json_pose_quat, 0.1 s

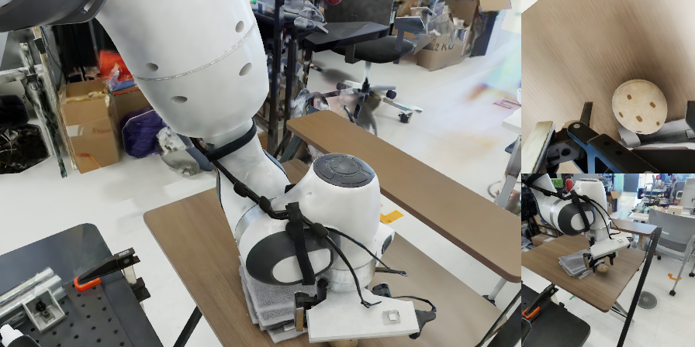R 599 -132 24, 14 0 -99, -85 51 -12, 86. Camera 258 -421 630, 44 70 -56, 84 -54 0
{"arm": {"position": [0.599, -0.132, 0.024], "rotation": [0.060, -0.495, 0.866, -0.033], "gripper": 0.086}}

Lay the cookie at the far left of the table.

{"arm": {"position": [0.601, -0.132, 0.025], "rotation": [0.059, -0.498, 0.864, -0.033], "gripper": 0.044}}
